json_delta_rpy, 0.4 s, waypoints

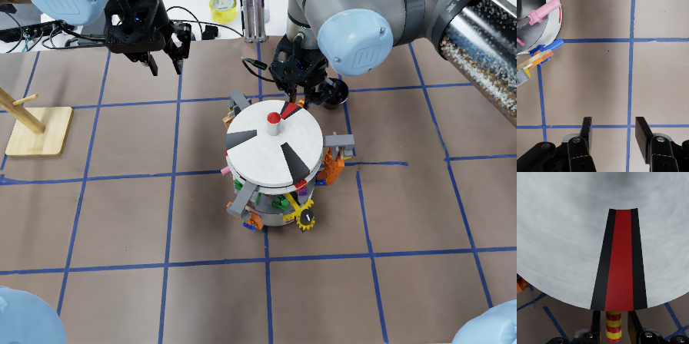R 590 -86 231, -4 2 -100, 50 87 0, 28. L 636 176 306, 0 0 -100, -2 100 0, 43. Camera 171 -8 803, 42 2 -91, -4 -100 -4

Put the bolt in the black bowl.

{"right": {"position": {"x": 0.0, "y": -0.2, "z": -13.3}, "rotation": {"roll": 0.1, "pitch": 0.5, "yaw": -0.2}, "grip": 0.00}, "left": {"position": {"x": -0.1, "y": -0.4, "z": 0.0}}}
